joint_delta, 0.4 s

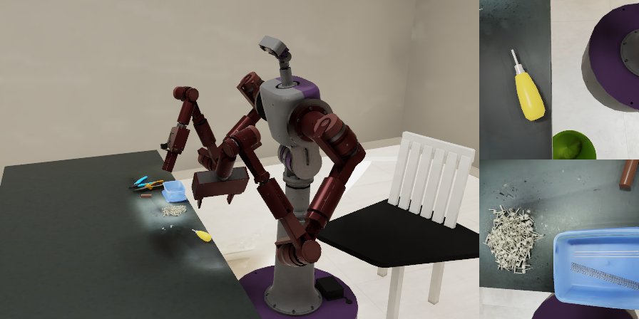R joints 152 -103 -99 -104 9 128 27, 508 -83 133, 41 27 -87, 0 -96 -29, 92. L joints 30 63 -71 -113 -85 112 27, 421 277 136, 1 -59 -81, -100 -1 0, 92. Base. Camera 794 1707 820, -29 -89 -34, -95 31 0

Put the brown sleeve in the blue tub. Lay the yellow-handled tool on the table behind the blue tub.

B519500500
